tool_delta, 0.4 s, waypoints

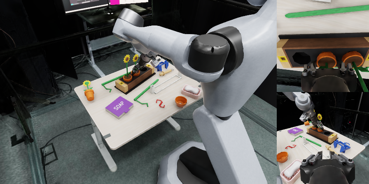R 425 615 1059, -89 45 4, 4 0 100, 23. L -29 750 1038, -37 86 35, -67 1 -74, 63. Camera 825, -1 67 74, 100 1 0

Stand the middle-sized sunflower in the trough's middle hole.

R500500500500500500501 L500500500500500500515
